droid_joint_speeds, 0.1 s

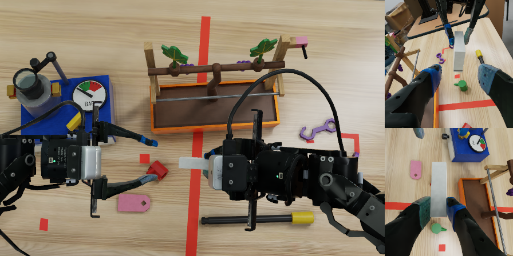R joints 37 60 -67 112 25 31 -11, 239 -28 215, 21 76 -61, 95 0 32, 14. L joints -17 -54 46 87 1 -42 -46, 237 54 228, 9 -98 -16, -95 -4 -31, 42. Camera 54 -15 910, 33 2 -94, 6 -100 0

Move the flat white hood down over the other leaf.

[0.00, 0.00, 0.00, 0.00, 0.00, 0.00, 0.00, 1.00, -0.43, -0.02, 0.64, -0.05, -0.21, 0.22, 0.05, 0.55]
